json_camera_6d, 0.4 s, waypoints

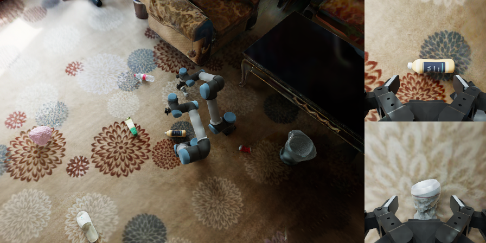R 10 -358 2759, 0 46 89, 88 -43 22, 85. L -83 -62 2329, -1 47 88, 100 2 1, 85. Camera 2345, 0 -46 -89
{"right": {"position": [0.010, -0.358, 2.759], "rotation": [-0.482, -0.777, 0.405, 0.876, -0.429, 0.219], "gripper": 0.085}, "left": {"position": [-0.083, -0.062, 2.329], "rotation": [0.014, -0.884, 0.466, 1.000, 0.019, 0.006], "gripper": 0.085}}

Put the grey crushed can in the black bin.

{"right": {"position": [0.004, -0.353, 2.795], "rotation": [-0.472, -0.782, 0.407, 0.882, -0.421, 0.212], "gripper": 0.085}, "left": {"position": [-0.083, -0.061, 2.329], "rotation": [0.014, -0.884, 0.467, 1.000, 0.019, 0.006], "gripper": 0.085}}
